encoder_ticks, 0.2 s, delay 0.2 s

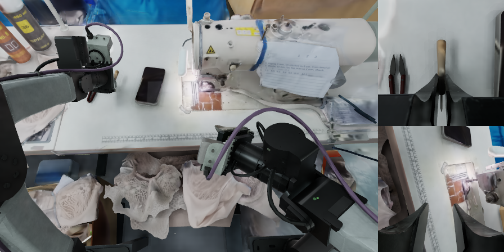R joints 31 57 22 9 -15 -53, 269 -68 121, 61 67 -42, 71 -24 66, 36. L joints 1 116 71 2 8 7, 508 239 32, 73 -13 -67, -18 -98 0, 8. Camera 79 14 575, 43 -4 -90, -5 -100 2
2403,2695,2297,2155,1877,1442,36,2060,3371,2861,2073,2143,2133,8

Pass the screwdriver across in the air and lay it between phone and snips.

2403,2695,2297,2155,1877,1442,36,2059,3374,2842,2081,2142,2133,27
